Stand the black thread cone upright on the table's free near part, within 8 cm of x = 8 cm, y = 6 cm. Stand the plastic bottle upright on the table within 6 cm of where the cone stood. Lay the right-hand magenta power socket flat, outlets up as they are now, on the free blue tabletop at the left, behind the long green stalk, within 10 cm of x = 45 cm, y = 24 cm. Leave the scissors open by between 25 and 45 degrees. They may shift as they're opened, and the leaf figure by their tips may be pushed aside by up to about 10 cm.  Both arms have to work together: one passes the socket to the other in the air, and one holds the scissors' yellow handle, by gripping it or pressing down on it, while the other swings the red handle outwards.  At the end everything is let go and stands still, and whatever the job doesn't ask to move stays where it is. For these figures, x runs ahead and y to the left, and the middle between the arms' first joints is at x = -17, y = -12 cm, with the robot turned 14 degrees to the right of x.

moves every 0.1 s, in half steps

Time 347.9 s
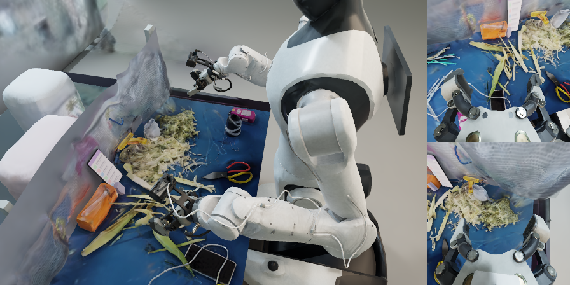C547 R470686502416555506509502600120e594682492 L463683355427558537546502589120e583670335

R519510496501492496500
R536518493503484493500
R571536489507472485500
R594548486508462481500
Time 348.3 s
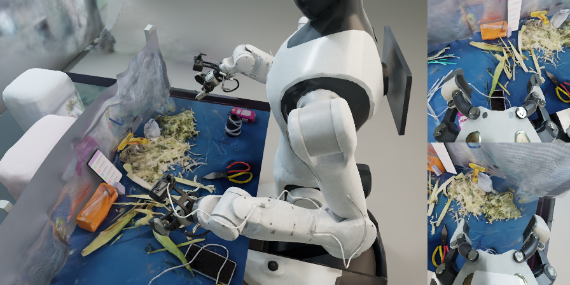C547 R479690499420560494493500600120e602680496 L463683355427558537546502589120e583670335

R611556487508458477500
R615558485511458476500
R615558484511456476500
R616560482511456476500
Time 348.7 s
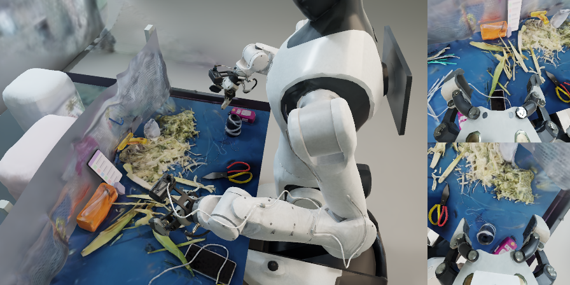C547 R502702495436572475461497592120e618671503 L463683355427558537546502589120e583670335

R609556486510460478500
R601550485508462479500
R571536489505472485500
R546524495504482491500
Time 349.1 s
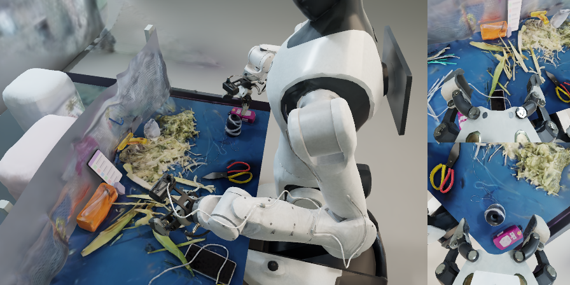C547 R519710492452581465440499580120e626662508 L463683355427558537546502589120e583670335

R523510498501492496500
R508504502e504490511
Re500492510
hold
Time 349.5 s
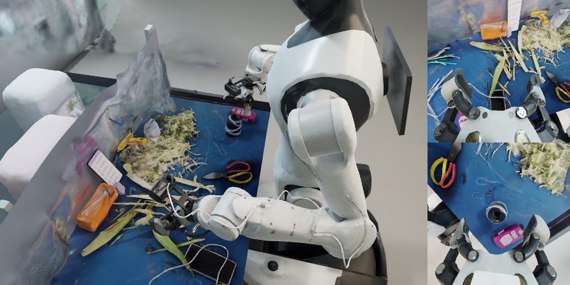C547 R520711492453581465439499579120e627661510 L463683355427558537546502589120e583670335

hold
hold
R502524498500500500493
R502548498500500500493
R503580494498500498484
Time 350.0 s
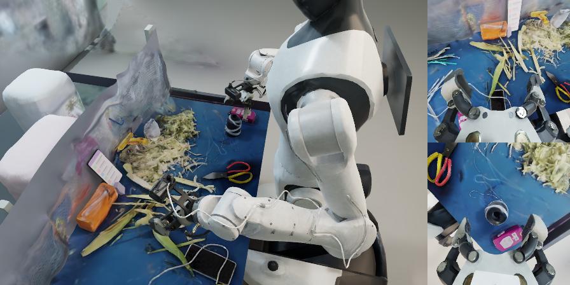C547 R521718492453581465438499579112e627661508 L463683355427558537546502589120e583670335

R501596494498500498488e493510495
R501578494498502500476e492502509
R505554497500500498482
R502524498500500498460
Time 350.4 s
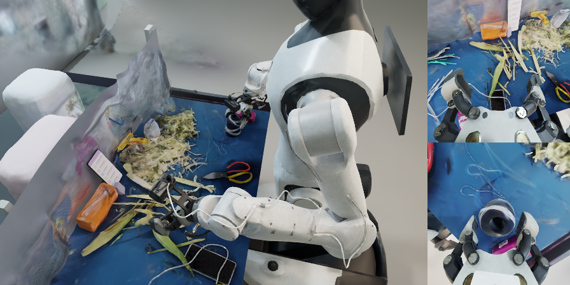C547 R521731491454582465439500579082e626663508 L463683355427558537546502589120e583670335

R498506500500500500464
R496498501500500502476
R498500500500500502482
R498500500500500500482
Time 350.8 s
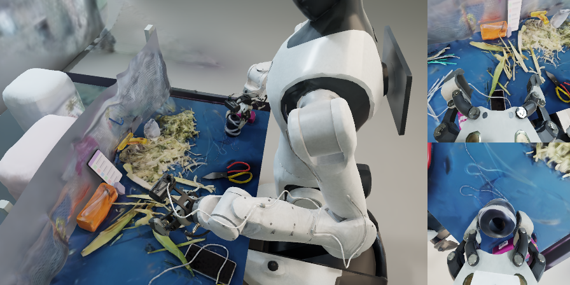C547 R521732491454581465439500579070e626663508 L463683355427558537546502589120e583670335

R500500500500500500482
hold
hold
hold
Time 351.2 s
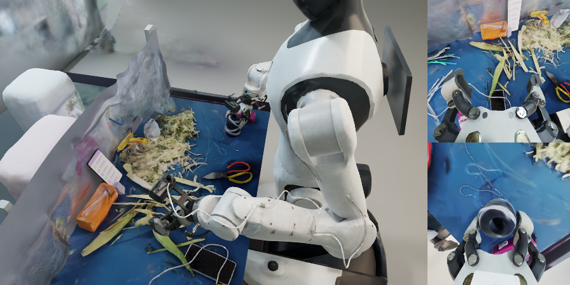C547 R521732491454581465439500579070e626663508 L463683355427558537546502589120e583670335

hold
R500476500
R500452500
R490428480502494502490
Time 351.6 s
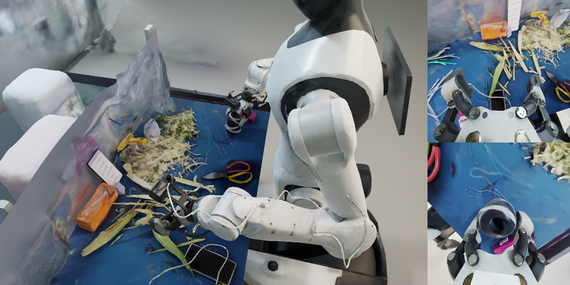C547 R521726490454581464439500579070e626662509 L463683355427558537546502589120e583670335

R483422462502490500490e485490534
R468442423502482502490e459512533
R459470394502476502490
R454486371500472502490
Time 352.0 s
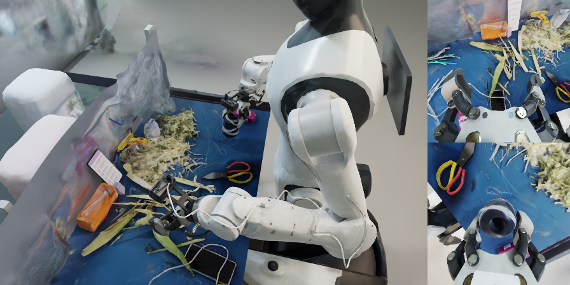C547 R516718474460582460429500571070e617666512 L463683355427558537546502589120e583670335

R448488366499472504490
R451490362497472504490
R457492361498472502490
R464492361498474502490
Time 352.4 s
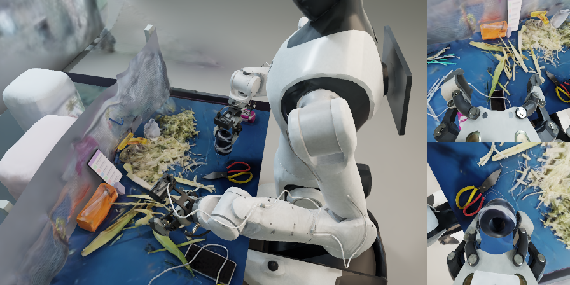C547 R508717448468582453417500556070e599677505 L463683355427558537546502589120e583670335

R470492360498476502490e402534457
R479494357500478502490e409524456
R486496361502476502490
R495496356500478502490
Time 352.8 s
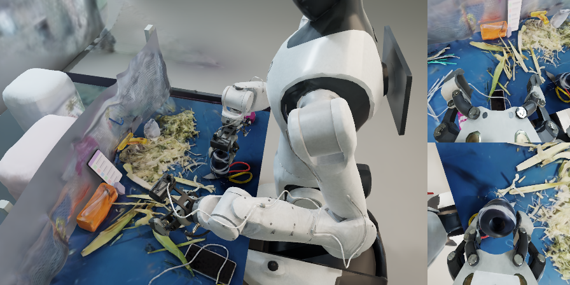C547 R504717420475582448410499543070e583682494 L463683355427558537546502589120e583670335

R501498360498480500490
R509498357498482500490e434502432
R509498359500484500490e433496434
R510500363502482502490
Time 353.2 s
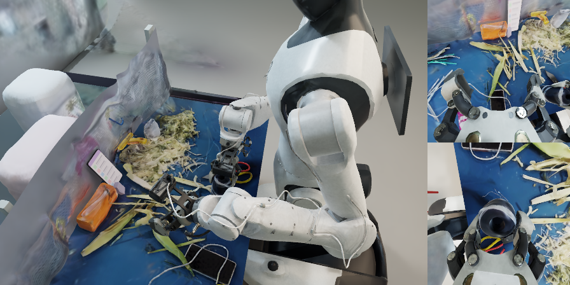C547 R505717392481582445405500532070e571683480 L463683355427558537546502589120e583670335

R510502365500482502490
R509526402500488500490
R506546436500492500490
R503562476
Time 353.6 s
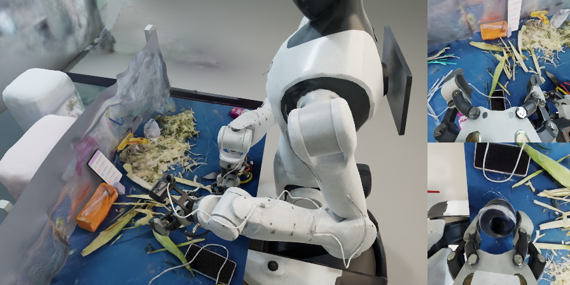C547 R507723374485581443403499525070e565681469 L463683355427558537546502589120e583670335

R502560492
R500548502
R501536504
R501518504
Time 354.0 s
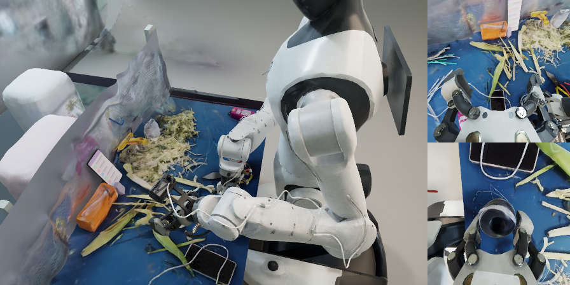C547 R507731374485581443403499524070e565681469 L463683355427558537546502589120e583670335

R501508504
hold
hold
R499502504500500500535
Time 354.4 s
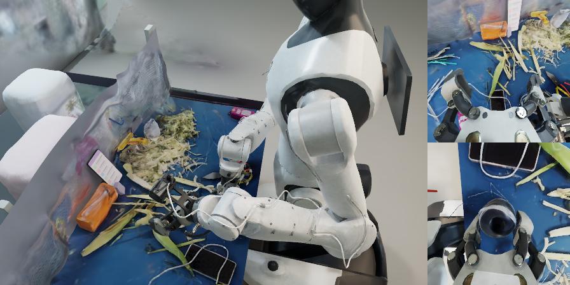C547 R507731374485581443403499524073e566681470 L463683355427558537546502589120e583670335

R497500504502502498535
R502492523502502498527
R507482538500500500508
R515476572498502500500
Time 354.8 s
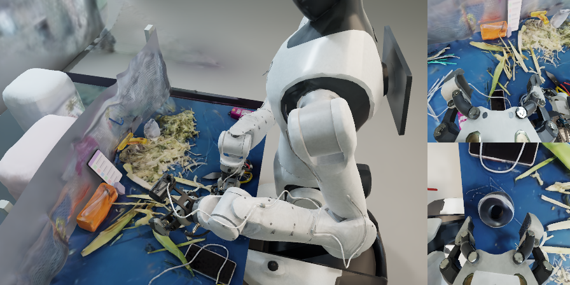C547 R508729379486582444403500524103e568682474 L463683355427558537546502589120e583670335

R518470597500504500500
R504472619500516500500 L513506519498506498491
R490476624500524500500 L524512535496514497491
R481488631502534500500 L548524566493526495474
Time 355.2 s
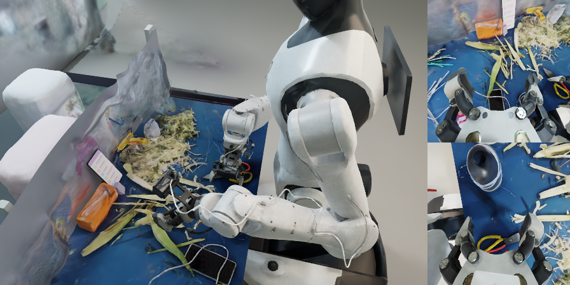C547 R508724402479582446407500536103e577683489 L466685360430559540552503585109e585669335

R475494628502542500500 L563532585491534492479
R487502620503546496500 L574538600491540492465
R501504610505548493500 L578540603489540492476
R520508596508548489505 L579540607492540490464
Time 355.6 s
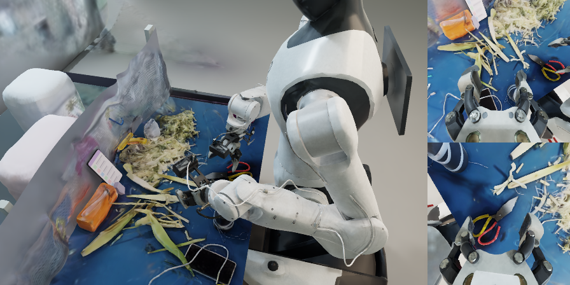C547 R506724426465584458424500565104e589681498 L480692379446566552573505569068e589666333

R530510585509546487505e554488525 L581538607492542490476e496486469
R541514573509546487506e552488518 L582540603491542492466e487488463
R544516570511546486500 L584542604489542492477
R551516561509544483505 L587546600490540490469
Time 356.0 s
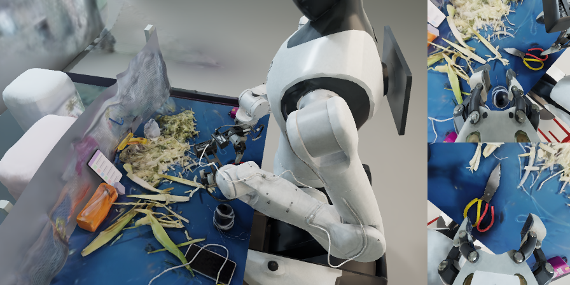C547 R513726441462590477450501587111e599679500 L496701399467573559589504545028e587665328

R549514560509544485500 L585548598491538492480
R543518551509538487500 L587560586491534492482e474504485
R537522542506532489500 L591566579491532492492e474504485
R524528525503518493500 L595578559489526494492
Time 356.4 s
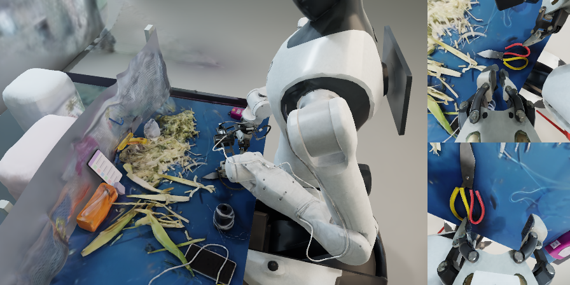C547 R521730450465593491473499596113e606678499 L513713415483579559597503524001e583666327

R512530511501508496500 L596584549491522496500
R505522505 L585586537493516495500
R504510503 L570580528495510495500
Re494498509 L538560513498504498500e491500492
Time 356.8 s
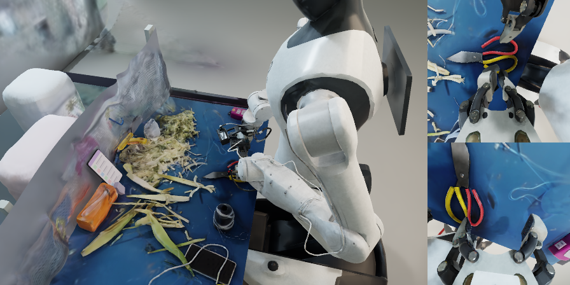C547 R522733451466594492475499597113e607677499 L527729422490582557599502514000e584666328

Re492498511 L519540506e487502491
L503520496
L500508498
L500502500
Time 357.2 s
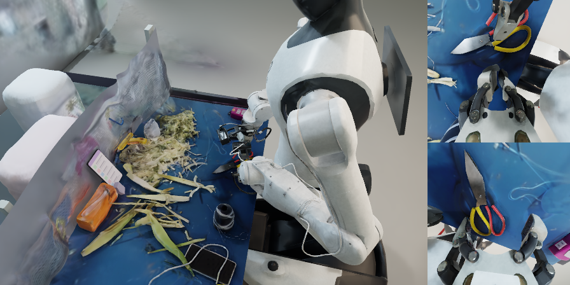C547 R522733451466594492475499597113e607677500 L528733422491582557599502514000e583666327

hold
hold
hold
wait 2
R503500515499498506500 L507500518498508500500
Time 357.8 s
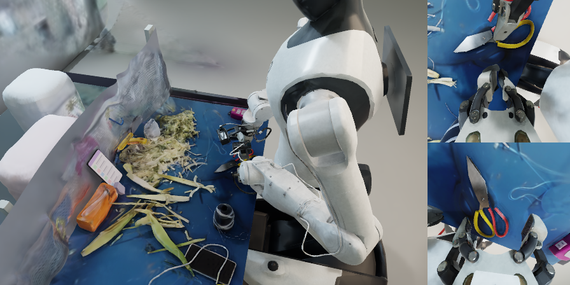C547 R522733452465593492475499597113e608676502 L529733422491582557599502513000e583667328

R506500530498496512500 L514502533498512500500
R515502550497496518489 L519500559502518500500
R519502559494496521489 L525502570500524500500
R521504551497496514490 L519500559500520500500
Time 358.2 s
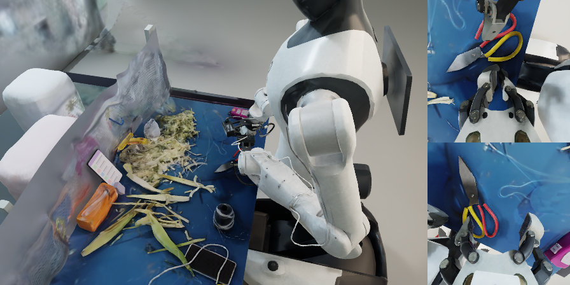C547 R523734460454588487472499596103e616668511 L533733432499582557600502500000e579671333

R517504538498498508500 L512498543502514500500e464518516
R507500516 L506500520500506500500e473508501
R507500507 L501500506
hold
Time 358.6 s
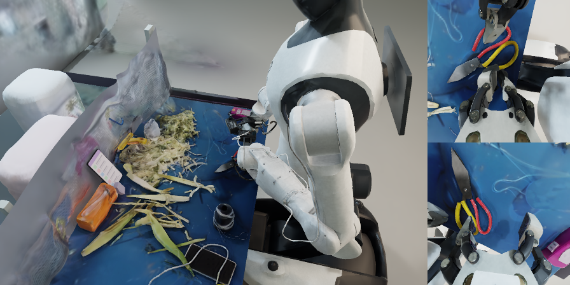C547 R525734464451586486472499596100e619663515 L534733436501582557600502496000e574673335

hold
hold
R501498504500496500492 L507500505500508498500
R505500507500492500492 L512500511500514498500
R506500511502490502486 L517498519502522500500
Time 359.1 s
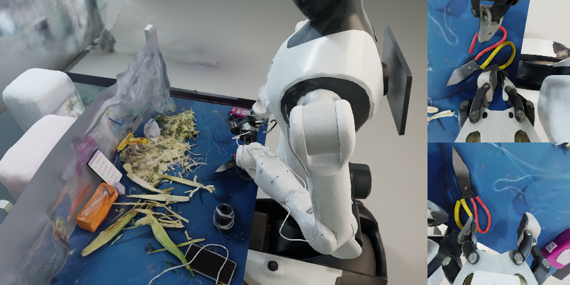C547 R525734464451586484468499595092e619662516 L536734438506582557599501489000e572674336

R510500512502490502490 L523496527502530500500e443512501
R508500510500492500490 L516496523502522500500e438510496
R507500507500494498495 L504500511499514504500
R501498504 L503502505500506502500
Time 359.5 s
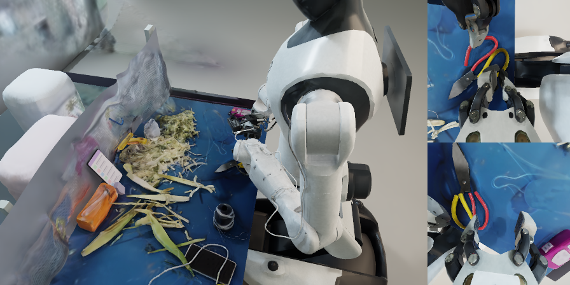C547 R526734466452586482463499593080e619660519 L539733441513582556597502476000e564675336

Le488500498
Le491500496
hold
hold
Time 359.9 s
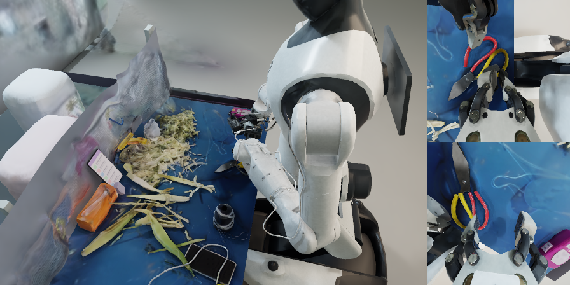C547 R527734466452586482463499593080e619659519 L539733441513582556597502475000e563675336

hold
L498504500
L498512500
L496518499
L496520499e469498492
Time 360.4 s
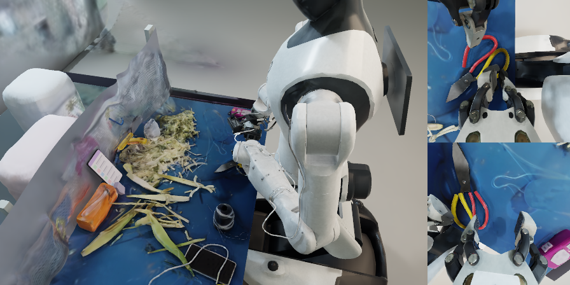C547 R527734466452586482463499593080e619659519 L539735442513581557597501476000e562675335

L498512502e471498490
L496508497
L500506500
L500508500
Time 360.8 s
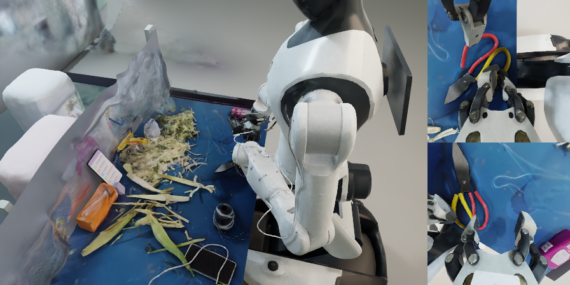C547 R527734466452586482463499593080e619659519 L538737441513582556597502475000e559675334

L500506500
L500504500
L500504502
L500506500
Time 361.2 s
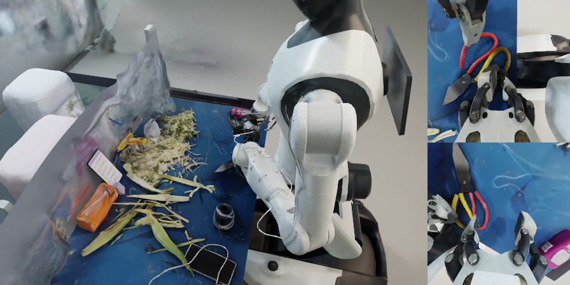C547 R527734466452586482463499593080e619659519 L538738442513581557597502475000e558675335

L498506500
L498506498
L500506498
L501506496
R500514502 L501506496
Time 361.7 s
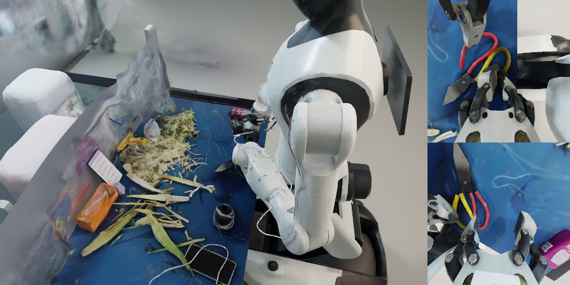C547 R526734466452586482463499593080e619660519 L538738442513581557597502475000e558675335

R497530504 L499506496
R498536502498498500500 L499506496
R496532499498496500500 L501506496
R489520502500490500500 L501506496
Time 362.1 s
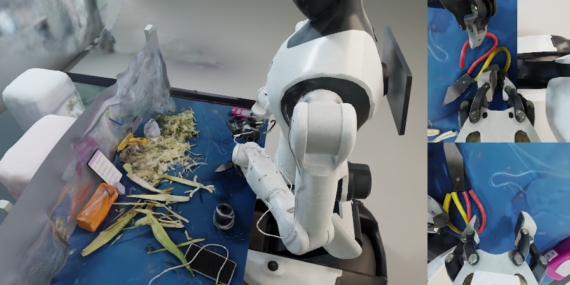C547 R526740467453586480460499592080e618661519 L538738442513581557597502475000e558675335

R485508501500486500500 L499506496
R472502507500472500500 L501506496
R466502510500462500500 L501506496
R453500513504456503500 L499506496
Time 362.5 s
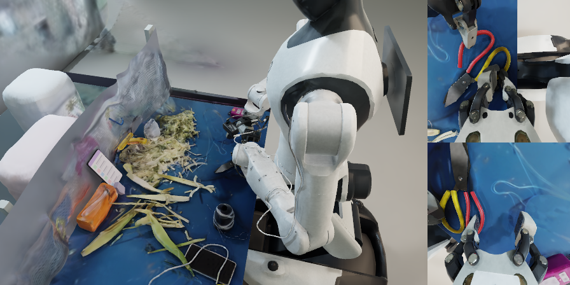C547 R521740467459586469440500580080e611662523 L538738442513581557597502475000e558675335

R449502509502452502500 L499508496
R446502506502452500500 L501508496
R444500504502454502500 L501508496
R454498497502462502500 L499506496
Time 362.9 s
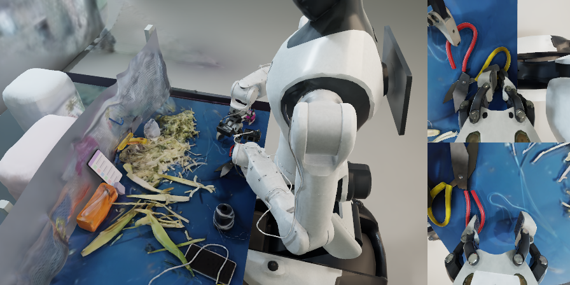C547 R512740467472586458416499555080e598664525 L538738442513581557597502475000e558675335

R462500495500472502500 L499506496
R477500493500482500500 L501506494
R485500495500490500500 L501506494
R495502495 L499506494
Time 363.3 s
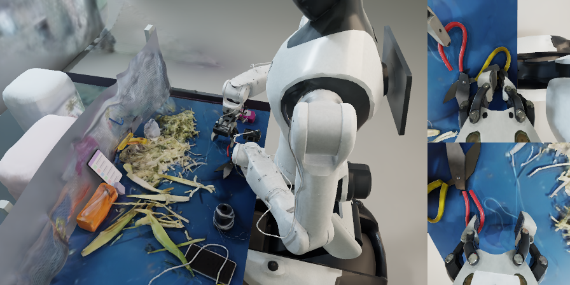C547 R507740467476586455410499545080e592666525 L538738442513581557597502475000e558675335

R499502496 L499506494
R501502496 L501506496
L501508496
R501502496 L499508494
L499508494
